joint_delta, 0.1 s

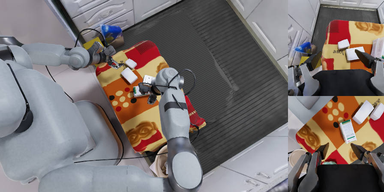R joints 30 62 -83 92 17 -8 -66, 404 -35 680, -14 11 -98, 63 77 0, 71. L joints 86 -45 -16 -129 -72 34 -53, 365 258 628, 58 4 -81, 11 -99 4, 100. Camera 269 -211 1700, 10 18 -98, 87 -50 0

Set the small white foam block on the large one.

R512436496544507456511501 L374404582560459516358500
